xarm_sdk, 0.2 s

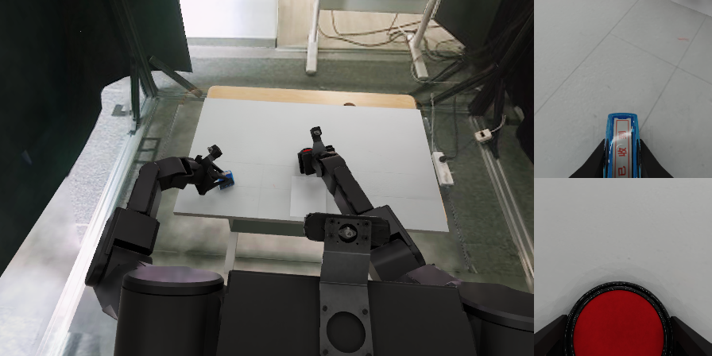R 630 -15 15, 73 28 -62, 36 -93 0, 67. L 504 246 43, 40 -66 -64, -85 -52 -1, 18. Camera -94 75 886, 58 4 -81, 7 -100 0
right.set_servo_cartesian([630.1, -14.8, 14.6, 179.9, -51.8, 21.4])
right.set_gripper_position(568)
left.set_servo_cartesian([504.2, 246.3, 42.9, -179.5, -50.4, -59.0])
left.set_gripper_position(157)

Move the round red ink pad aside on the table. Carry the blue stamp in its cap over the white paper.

right.set_servo_cartesian([627.8, -11.5, 23.9, 179.9, -51.7, 21.9])
right.set_gripper_position(228)
left.set_servo_cartesian([502.4, 241.1, 52.9, -179.6, -50.0, -59.3])
left.set_gripper_position(0)
